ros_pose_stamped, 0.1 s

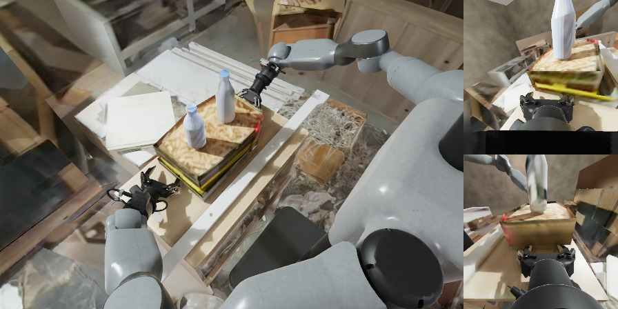R 581 -148 6, -4 88 -47, 100 4 0, 89. L 597 221 16, 47 -76 -45, -88 -42 -23, 89. Camera 128 412 802, 36 -42 -83, -75 -66 0
right_pose: {position: {x: 0.5814, y: -0.1482, z: 0.0055}, orientation: {x: -0.593, y: -0.618, z: -0.358, w: 0.372}}
right_gripper: {position: 0.0894}
left_pose: {position: {x: 0.5973, y: 0.2214, z: 0.0157}, orientation: {x: 0.686, y: -0.505, z: 0.487, w: 0.192}}
left_gripper: {position: 0.0893}

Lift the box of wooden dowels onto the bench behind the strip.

right_pose: {position: {x: 0.5854, y: -0.1395, z: 0.0101}, orientation: {x: -0.591, y: -0.611, z: -0.367, w: 0.377}}
left_pose: {position: {x: 0.6010, y: 0.2114, z: 0.0234}, orientation: {x: 0.678, y: -0.505, z: 0.497, w: 0.198}}
left_gripper: {position: 0.0894}
